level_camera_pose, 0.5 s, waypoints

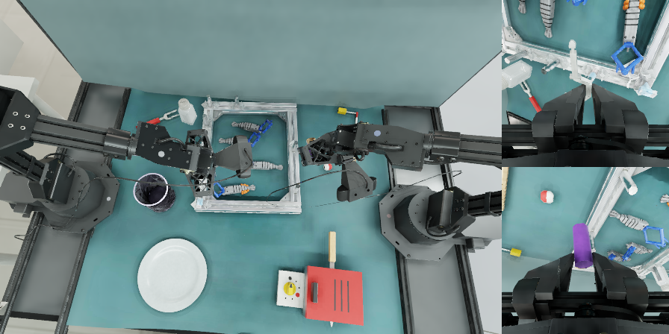R 178 652 299, -13 95 29, -94 -3 -33, 24. L -114 668 264, -2 95 30, 12 30 -95, 6. Camera 802, 1 93 36, 100 -1 0
R544663325487595529406497467024 L472667316498595530512530405006

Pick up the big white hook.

R536658307472591531428502431008 L492664311525583549481554418000
